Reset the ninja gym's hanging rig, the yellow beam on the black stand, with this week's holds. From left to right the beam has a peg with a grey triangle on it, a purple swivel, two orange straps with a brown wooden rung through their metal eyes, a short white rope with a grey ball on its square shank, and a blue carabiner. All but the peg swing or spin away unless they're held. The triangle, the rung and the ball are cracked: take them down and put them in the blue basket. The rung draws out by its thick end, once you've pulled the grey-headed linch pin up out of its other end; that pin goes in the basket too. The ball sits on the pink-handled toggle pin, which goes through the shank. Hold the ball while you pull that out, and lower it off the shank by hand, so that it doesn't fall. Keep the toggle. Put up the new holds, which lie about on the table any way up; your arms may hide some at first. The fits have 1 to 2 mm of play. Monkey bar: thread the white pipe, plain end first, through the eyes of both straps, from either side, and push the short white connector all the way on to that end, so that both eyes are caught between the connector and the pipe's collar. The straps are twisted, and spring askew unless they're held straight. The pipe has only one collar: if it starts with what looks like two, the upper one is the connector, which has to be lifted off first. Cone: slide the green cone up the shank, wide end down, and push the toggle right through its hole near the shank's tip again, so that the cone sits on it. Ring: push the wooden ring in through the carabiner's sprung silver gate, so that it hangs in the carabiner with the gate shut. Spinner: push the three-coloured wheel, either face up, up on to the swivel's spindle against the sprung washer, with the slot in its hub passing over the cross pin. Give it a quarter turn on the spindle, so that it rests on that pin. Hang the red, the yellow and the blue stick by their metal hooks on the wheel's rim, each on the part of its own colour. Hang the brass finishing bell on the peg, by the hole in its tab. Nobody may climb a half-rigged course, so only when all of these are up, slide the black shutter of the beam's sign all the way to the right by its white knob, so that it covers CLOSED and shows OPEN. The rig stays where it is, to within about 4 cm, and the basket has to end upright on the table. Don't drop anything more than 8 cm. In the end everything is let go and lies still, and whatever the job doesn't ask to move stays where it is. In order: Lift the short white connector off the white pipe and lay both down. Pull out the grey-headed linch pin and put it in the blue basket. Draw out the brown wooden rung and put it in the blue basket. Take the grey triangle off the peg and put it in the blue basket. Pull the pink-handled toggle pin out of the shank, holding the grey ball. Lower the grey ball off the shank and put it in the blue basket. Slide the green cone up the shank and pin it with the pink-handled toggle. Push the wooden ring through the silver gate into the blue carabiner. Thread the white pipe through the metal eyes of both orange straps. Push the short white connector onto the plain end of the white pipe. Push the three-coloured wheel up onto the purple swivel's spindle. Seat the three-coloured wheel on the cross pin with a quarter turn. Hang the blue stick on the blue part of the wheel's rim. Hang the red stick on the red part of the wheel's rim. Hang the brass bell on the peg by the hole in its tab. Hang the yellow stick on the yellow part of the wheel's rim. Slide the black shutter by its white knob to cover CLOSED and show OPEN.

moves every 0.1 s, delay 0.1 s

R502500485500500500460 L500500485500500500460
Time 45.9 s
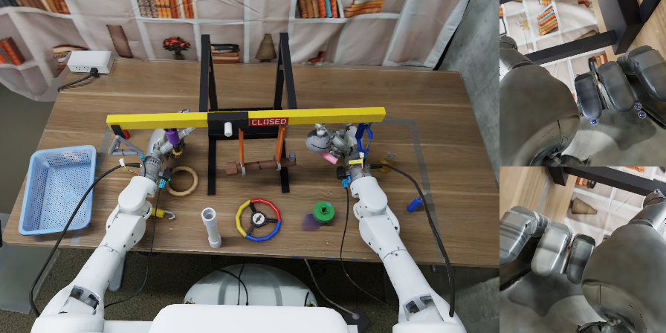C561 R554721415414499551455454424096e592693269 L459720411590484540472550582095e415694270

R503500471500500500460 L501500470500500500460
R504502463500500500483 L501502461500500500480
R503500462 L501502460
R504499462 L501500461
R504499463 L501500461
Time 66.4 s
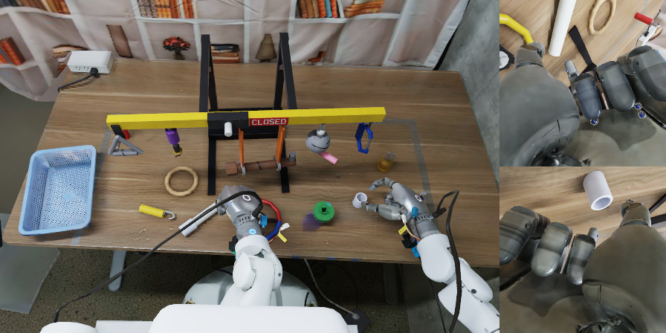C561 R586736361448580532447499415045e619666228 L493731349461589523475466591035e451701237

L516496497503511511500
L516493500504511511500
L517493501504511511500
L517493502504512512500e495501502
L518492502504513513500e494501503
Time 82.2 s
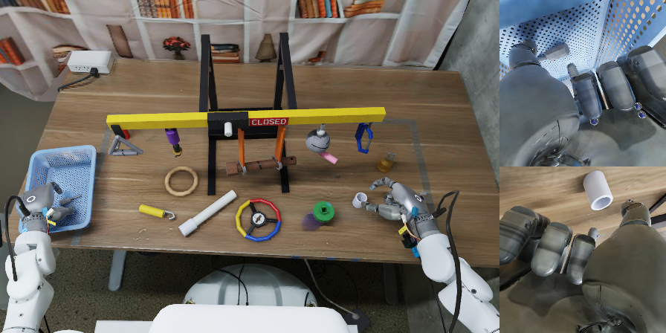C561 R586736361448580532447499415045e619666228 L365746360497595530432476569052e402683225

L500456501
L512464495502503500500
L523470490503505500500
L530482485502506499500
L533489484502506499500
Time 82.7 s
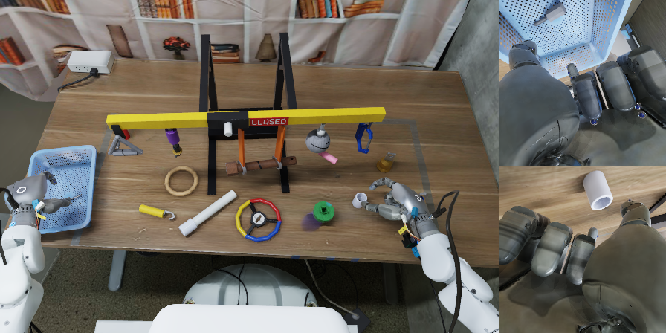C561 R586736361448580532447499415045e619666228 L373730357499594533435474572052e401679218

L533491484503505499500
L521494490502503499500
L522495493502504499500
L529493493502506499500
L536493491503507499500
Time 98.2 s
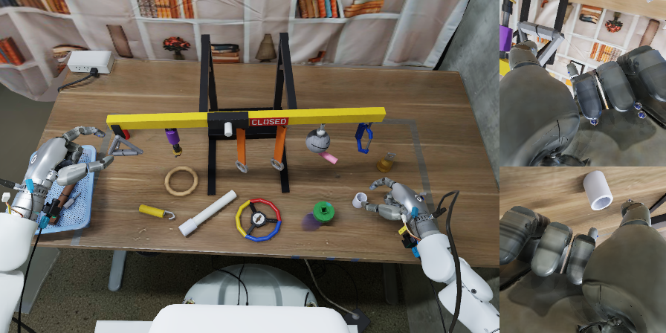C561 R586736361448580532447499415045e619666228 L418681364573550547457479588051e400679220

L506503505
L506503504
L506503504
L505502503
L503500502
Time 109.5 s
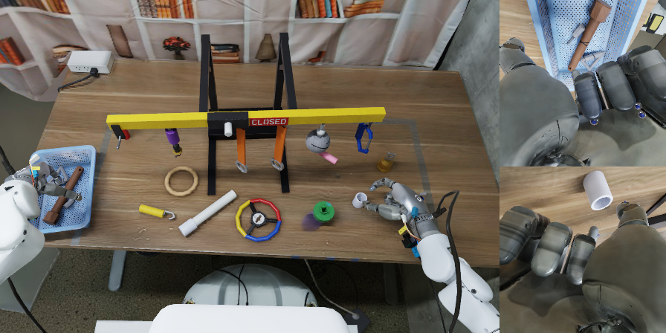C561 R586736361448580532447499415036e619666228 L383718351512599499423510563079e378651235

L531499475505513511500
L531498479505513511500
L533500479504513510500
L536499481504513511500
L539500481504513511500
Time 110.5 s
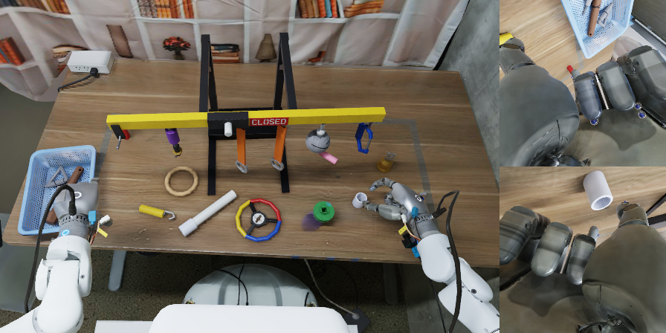C561 R586736361448580532447499415036e619666228 L411712340476595521457471586079e377642231

L534501495503510508500
L531500496502508506500
L532502495501509506500e498503539
L534498498503510509500e503525512
L527502497502508507500
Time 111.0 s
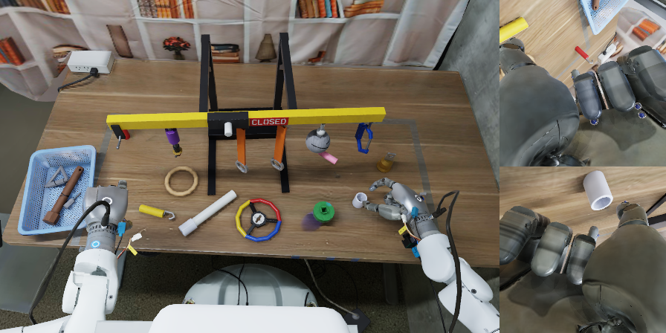C561 R586736361448580532447499415036e619666228 L427708340466588534478458588079e377648240

L527506496501507507500
L532499498503510510500e516538471
L526501498502507507500e514529475
L524500498502506506500
L531496500504509509500
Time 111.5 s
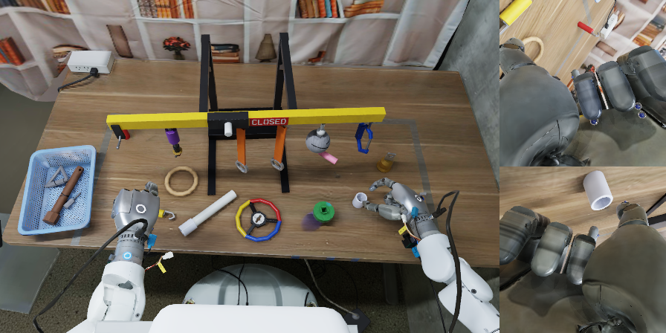C561 R586736361448580532447499415036e619666228 L439707339460581543496451587079e382660233

L526498499503508507500
L526500499502508507500
L532496500504510509500
L526497500503507507500e510515494
L526498500503508507500e511514495
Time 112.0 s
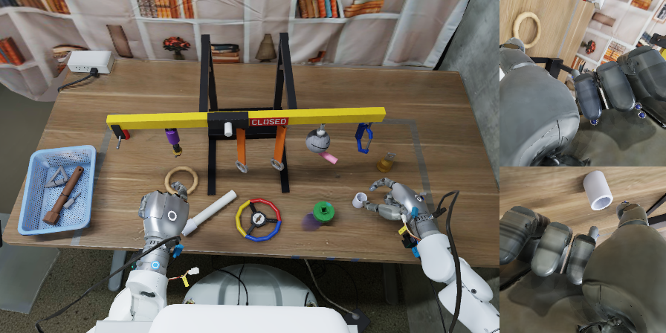C561 R586736361448580532447499415036e619666228 L454705339456571555517446582079e386668231

L532495500504510509500
L526497499503508507500
L527497500503508507500
L532494501505510510500
L526496500504508507500
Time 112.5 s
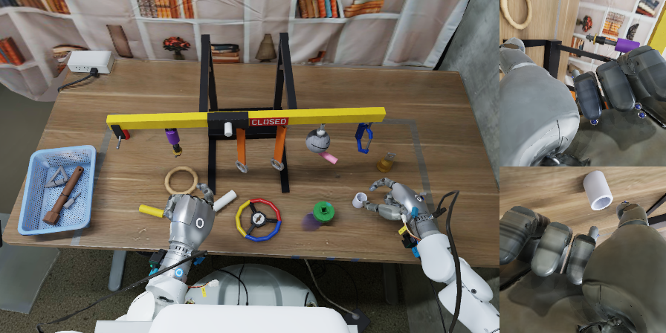C561 R586736361448580532447499415036e619666227 L468702340456558568539444573079e391675231

R494491501501502507500 L526496500503508507500
R488483502502504513500 L532494500504509509500
R489484502502504511500 L527494500504508507500
R489483502502504512500 L528494500504508507500
R487480503502504515500 L532493501505510509500
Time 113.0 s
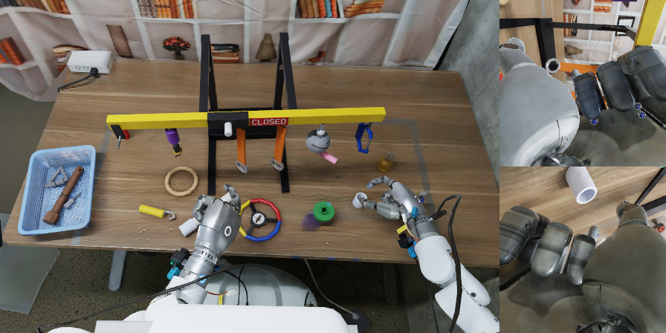C561 R582730362438569536443491418036e617669225 L481699340458547578557447562079e395680234

R489483502502503511500 L527494501503508507500
R489482503502504511500 L527493501504508507500
R487479503502505515500 L533490502505510508500
R489484502501503512500 L527493501503508506500
R488484502502503511500 L526492504504507506500
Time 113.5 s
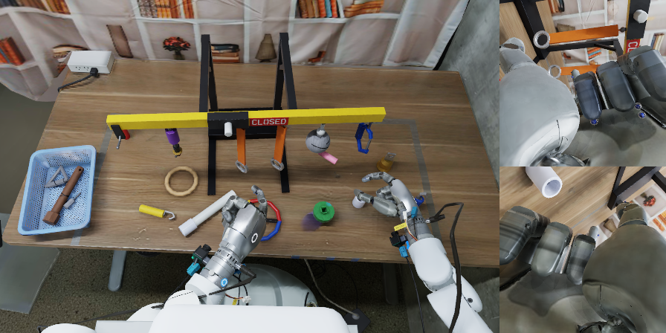C561 R576722363426553543441480422036e612673221 L496697340465536587573452549079e400686239

R485480502502505515500 L532491507504508507500
R487484502502504512500 L525493506503506505500
R488486502502503510500 L524492509503504504500
R488483502502504512500 L529494512503505505500
R487483501502503512500 L530492513503505504500
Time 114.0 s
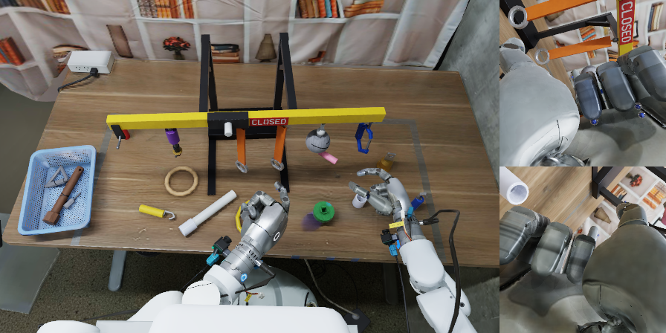C561 R570714363420534550440469426036e607677218 L510694344471527592582458538079e408692248

R487484502501503512500 L528492516502504503500
R488484502501504513500 L530493519502503503500e525512532
R487483502502504513500 L530492521502503503500e526510533
R487483502502504512500 L529492522502503502500
R486482502502503512500 L529492523501502501500
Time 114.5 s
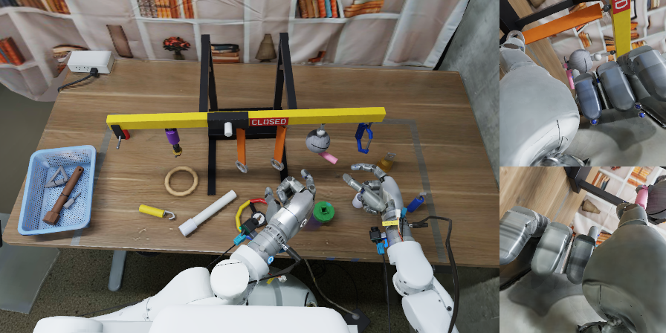C561 R565706364419515556443458429036e601681216 L524691353476523594587461532079e421698261

R486483501502503513500 L529494523501501502500
R486487504501503510500 L530493523501502502500
R484490507501502507500 L530494523501502502500
R484491508501501506500 L527494523501502502500
R489495505501501504500 L517496514
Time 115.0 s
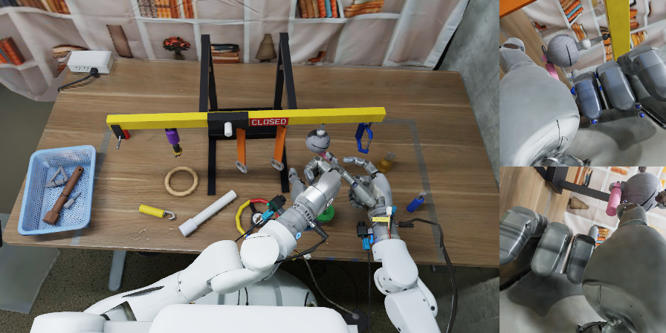C561 R558700367420501560447451430036e595686218 L539688364478521595589464528079e434699273

R487497508 L510498515
R484499511 L509500518
R483499511 L507500520501500500500e505494517
R489500507 L503499514e501495513
R495501503 L500501511
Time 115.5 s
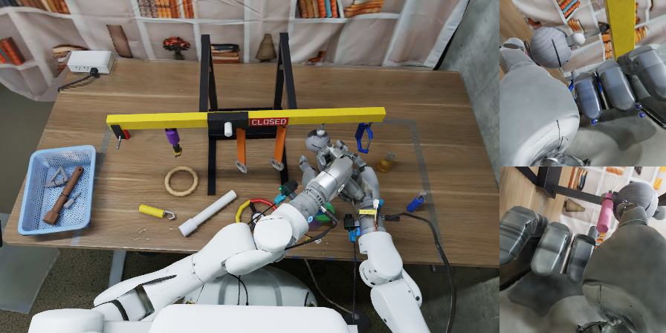C561 R552699371420500560448451430036e593689221 L543687371479520596589464527079e439698279

L498503510
L497502510
L496501510
L496502509
L496502508
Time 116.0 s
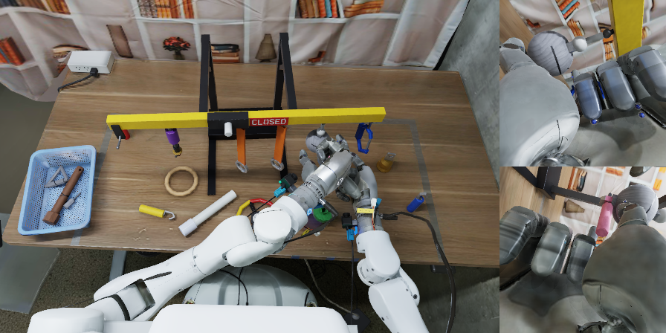C561 R552699371420500560448451430036e593690221 L543688375479520596589464527079e439697281

L496502509
L497501507
L497501504
L498501501
L498501501
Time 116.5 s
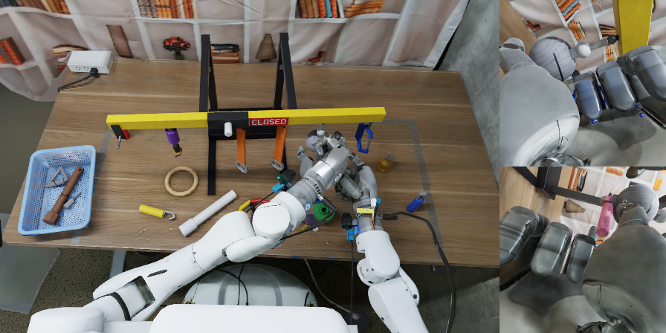C561 R552699371420500560448451430036e593690221 L542689377479520596589464527079e438696282

hold
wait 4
R500500500500500500464 L500500500500500500460
R500500500500500500464 L500500500500500500460
R500500500500500500491 L500500500500500501484
R500499500500500500491 L500500500500500501484
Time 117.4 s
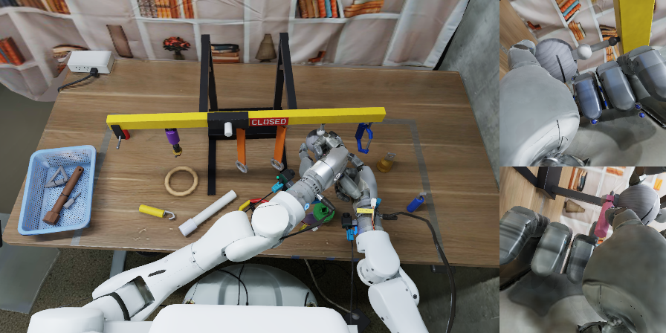C561 R552699371420500560448451430011e593690221 L542689377479520596589464527056e438696282

R500499500500500500491 L500500500500500500484
hold
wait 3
R508500494
R516500489
R520500485
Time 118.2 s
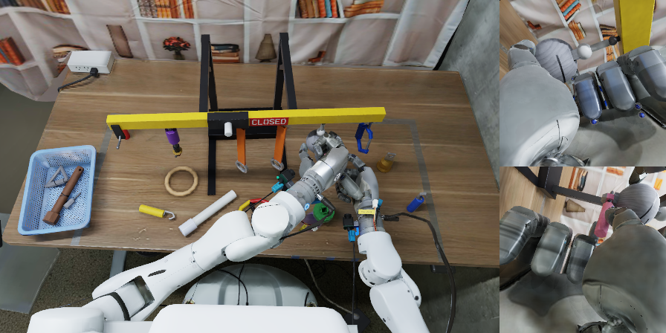C561 R555700369420500560448451431011e593688219 L542689377479520596589464527056e438696282

R520500485
R520500486
R521500487
R527505495
R533512503
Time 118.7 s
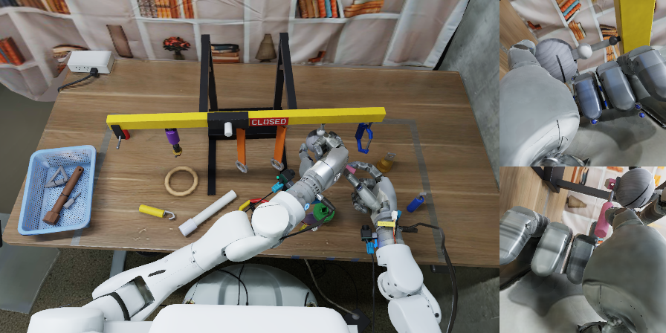C561 R564700363420499560448451430011e596684214 L542689377479520596589464527056e438696282

R533513506
R533512508 L500509500
R534512509 L500519500
R536513510 L501528498
R523508507 L502534498
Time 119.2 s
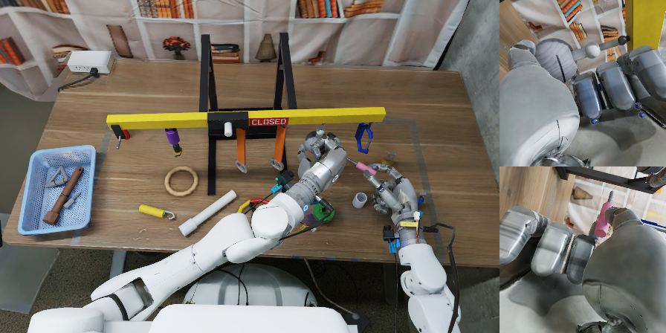C561 R580706366420500560448451430011e598684216 L541694378478519596589464528056e437697280

R510503503 L502537498
L500540497
L500540496
L491526485495496498490
L482514475492493495490
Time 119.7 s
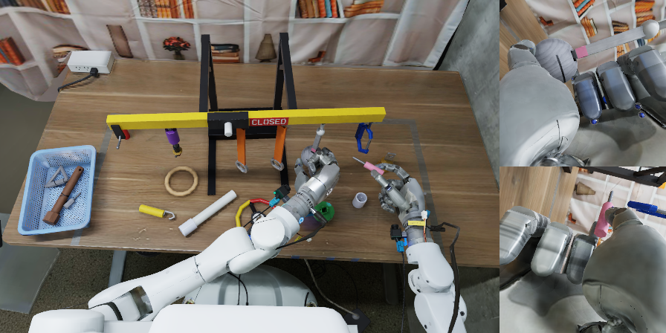C561 R582707367420500560447451431011e599684218 L540711376476522594588465531056e435699275

L481503471493493494490e490505478
L479501472493492494490e489503479
L479500471493491494490
L480500469493492493490
L479501469492492493490
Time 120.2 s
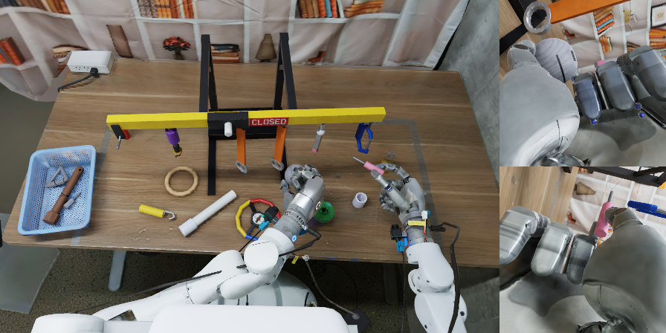C561 R583707367420500560448451431011e599684218 L528712363465536586578461548056e432701263

L477501470492491493490
L479500471492492493490
L478501471492492493490
L475500472492491494490
L477501473493491494490
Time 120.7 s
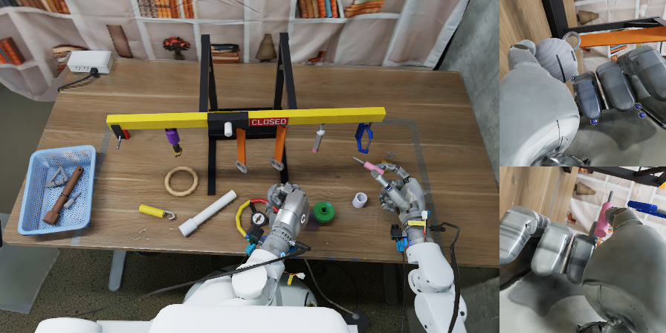C561 R583707367420500560448451431011e599684218 L516714349456552574565462566056e428701249

L475500476493491493490
L471501479492491493490
L471500482493492494490
L470500486494492495490
L467501488493492494490
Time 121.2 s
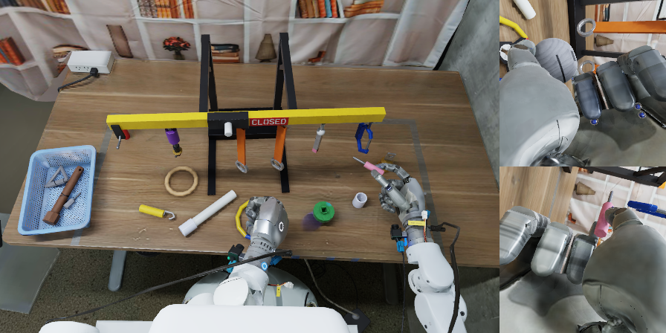C561 R583707367420500560448451431011e599684218 L502715339452565559551466579056e423699238

L466500491493492494490e483492489
L465499494494491495490e483492491
L464499497495491495490
L463499497495492495490
L461499498494492495490
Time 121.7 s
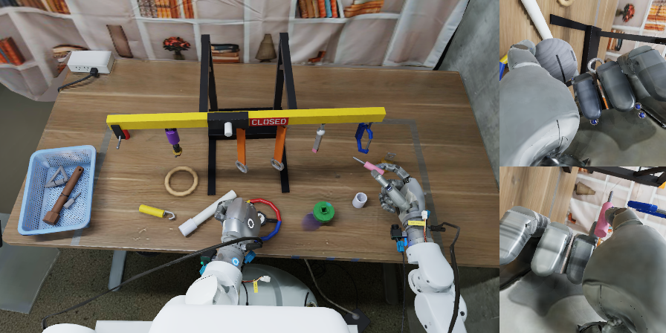C561 R583707367420500560448451431011e599684218 L485717335451576543536472589056e416694232

L460498499494492495490
L459497500495491496490e487488485
L460498499495491496490e489488484
L460500498495491495490
L459498499495491496490
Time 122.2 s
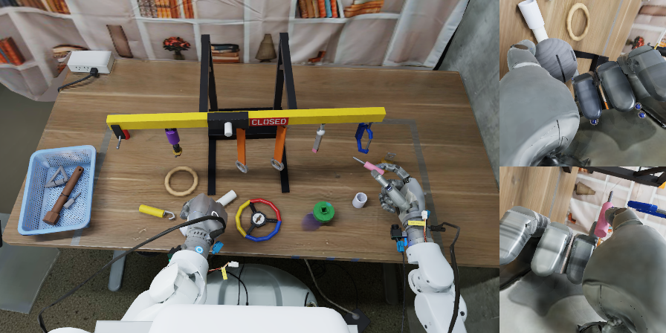C561 R583707367420500560448451431011e599684218 L467718334454585527521481596056e408689227

L459498499495491496490
L459498500495491496490
L458498500495491496490
L458497500495491496490e492487488
L458497500495491496490e493488488
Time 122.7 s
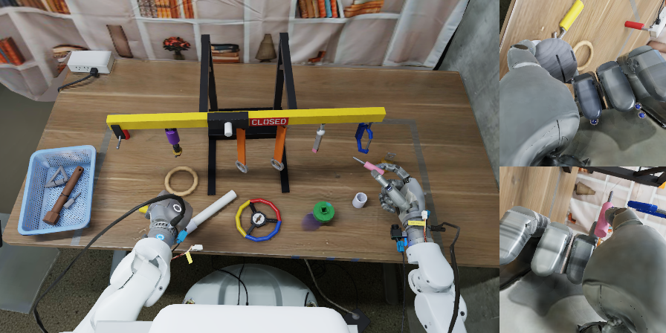C561 R583707367420500560448451431011e599684218 L448720332459591510506492599056e401682223

L458498499495491497490
L457499500495491497490
L457500499495491496490
L456500499495491497490
L456500500494491497490
